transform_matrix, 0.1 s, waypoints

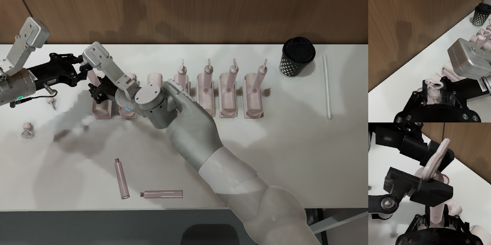R 616 220 91, 53 66 -53, 78 -63 0, 20. L 604 226 202, 63 -64 -44, -71 -70 0, 21. Camera 146 3 872, 42 -1 -91, 1 -100 2
right matrix: 0.330 0.779 0.533 0.616 0.412 -0.628 0.661 0.220 0.849 0.002 -0.528 0.091; gripper: 0.020
left matrix: 0.303 -0.714 0.631 0.604 -0.315 -0.700 -0.641 0.226 0.899 -0.005 -0.437 0.202; gripper: 0.021

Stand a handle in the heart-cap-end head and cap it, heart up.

right matrix: 0.268 0.778 0.569 0.614 0.345 -0.629 0.697 0.216 0.900 0.009 -0.437 0.087; gripper: 0.000
left matrix: 0.304 -0.713 0.632 0.607 -0.315 -0.702 -0.639 0.224 0.899 -0.005 -0.438 0.195; gripper: 0.000
